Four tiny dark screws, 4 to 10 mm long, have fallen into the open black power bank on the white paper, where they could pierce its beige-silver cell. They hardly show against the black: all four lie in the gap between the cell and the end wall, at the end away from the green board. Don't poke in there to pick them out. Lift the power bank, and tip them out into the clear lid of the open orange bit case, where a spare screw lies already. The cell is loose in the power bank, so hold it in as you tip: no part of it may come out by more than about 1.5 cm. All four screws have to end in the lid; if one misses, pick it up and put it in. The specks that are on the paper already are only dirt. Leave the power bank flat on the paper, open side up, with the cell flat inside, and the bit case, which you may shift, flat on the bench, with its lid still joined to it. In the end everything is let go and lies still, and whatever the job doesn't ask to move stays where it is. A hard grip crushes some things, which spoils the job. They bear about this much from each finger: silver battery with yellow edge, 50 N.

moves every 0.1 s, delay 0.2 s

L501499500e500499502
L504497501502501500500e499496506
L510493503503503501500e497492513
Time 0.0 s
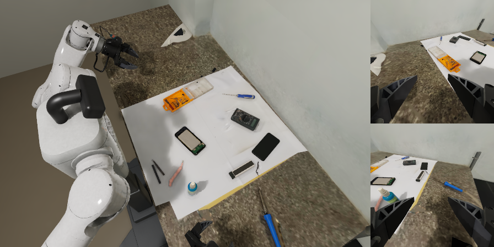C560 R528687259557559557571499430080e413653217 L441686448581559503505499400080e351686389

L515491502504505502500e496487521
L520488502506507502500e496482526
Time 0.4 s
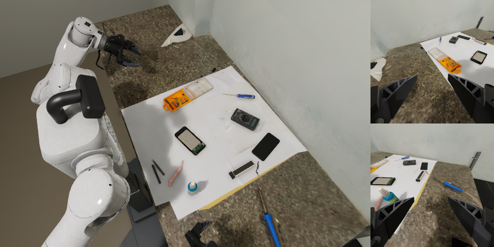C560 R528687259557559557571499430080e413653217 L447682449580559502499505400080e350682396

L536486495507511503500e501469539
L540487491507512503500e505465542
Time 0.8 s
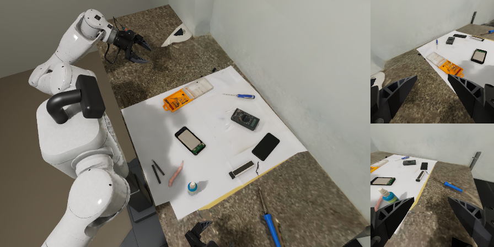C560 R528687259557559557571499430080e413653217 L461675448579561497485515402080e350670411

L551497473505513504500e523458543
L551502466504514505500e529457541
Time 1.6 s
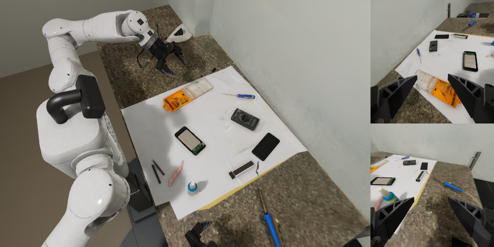C560 R528687259557559557571499430080e413653217 L500678419566571477451518415080e377639440

L523537440501509509500e562475508
L516540439501509510500e563480503
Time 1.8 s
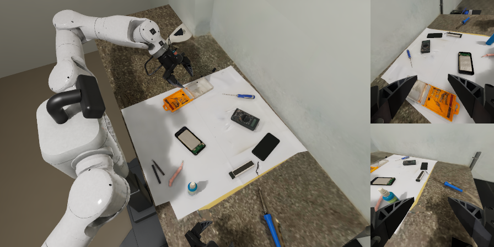C560 R528687259557559557571499430080e413653217 L506685407560575473444514418080e389633443

L509543442501508511500e562485498
L503542445502507511500e559490493
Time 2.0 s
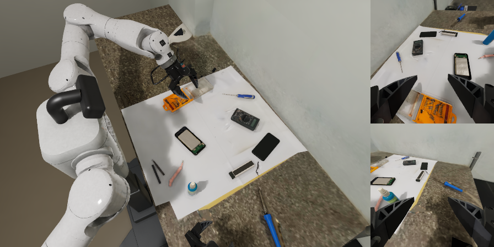C560 R528687259557559557571499430080e413653217 L510693395554579470439511421080e401629444

L497542448502506510500e555493489
L494539452502506509500e550496487
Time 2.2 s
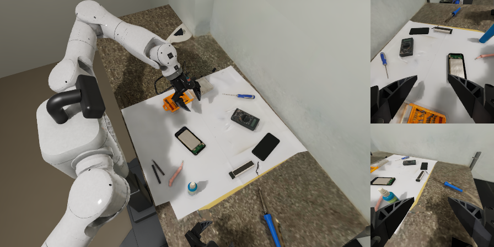C560 R528687259557559557571499430080e413653217 L511700385547583468435507424080e413626443

L491536458503505509500e545499485
L490532464503505508500e539500485
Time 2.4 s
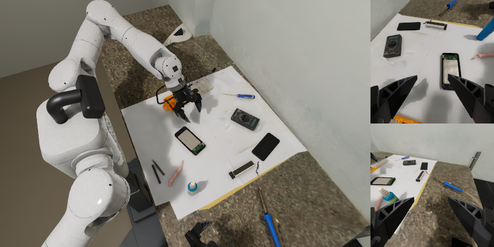C560 R528687259557559557571499430080e413653217 L510708375540586468432504427080e423625441

L488528470503504507500e532501486
L490522477502503505500e525502488
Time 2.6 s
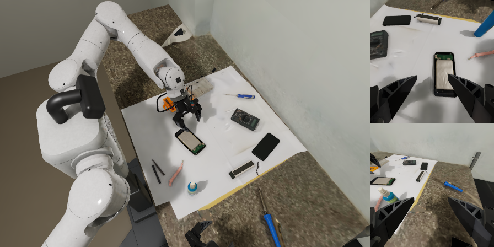C560 R528687259557559557571499430080e413653217 L509714368534588469430502429080e431625438

L492516483501502503500e517502491
L495510491501501502500e510501494
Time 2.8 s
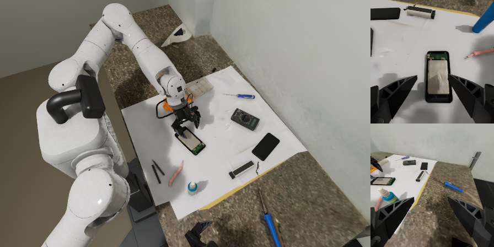C560 R528687259557559557571499430080e413653217 L507718363531590469428501430080e436625435

L497505496e505501497
L499502499
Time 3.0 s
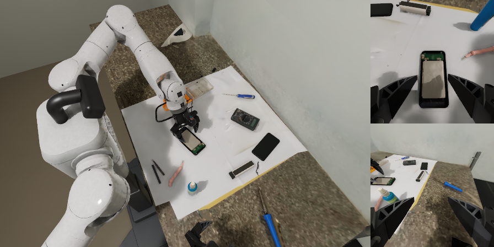C560 R528687259557559557571499430080e413653217 L506721361529591470428500431080e439625434

hold
hold
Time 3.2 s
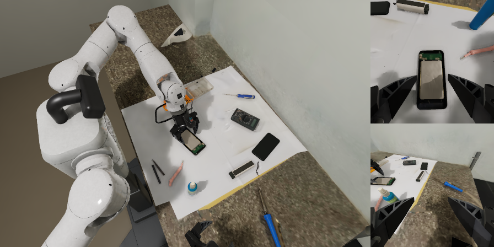C560 R528687259557559557571499430080e413653217 L505721360529591470428500431080e439626434

hold
L499505502
L498509504
L498513504e506493495
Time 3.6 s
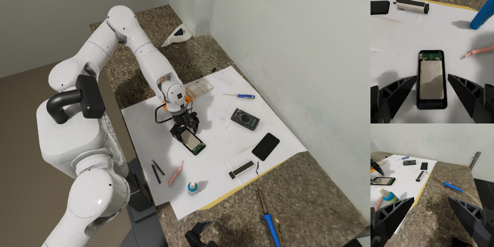C560 R528687259557559557571499430080e413653217 L505721360529591470428500431080e439626434

L499514502e509490492
L500512502
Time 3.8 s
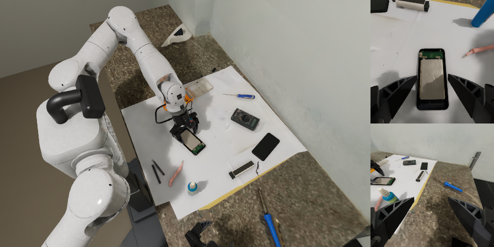C560 R528687259557559557571499430080e413653217 L505724361529591469428499431080e440625433

L500509501
L500507500
